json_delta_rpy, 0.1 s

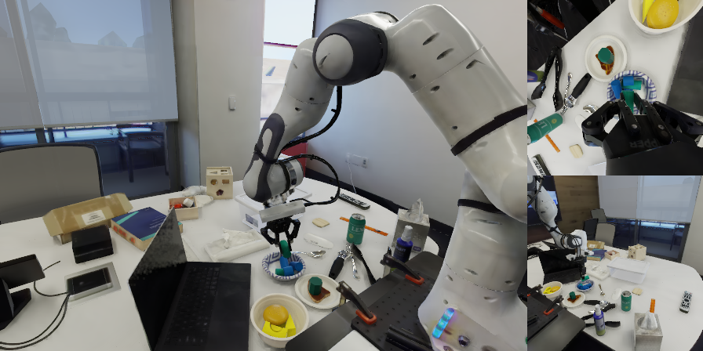R 489 22 105, -27 -13 -95, 46 85 -25, 28. Camera -89 580 656, 74 -58 -35, -60 -80 4

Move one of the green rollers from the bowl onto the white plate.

{"arm": {"position": {"x": -12.7, "y": -6.8, "z": -0.3}, "rotation": {"roll": 2.1, "pitch": -0.1, "yaw": 2.4}, "grip": 0.00}}
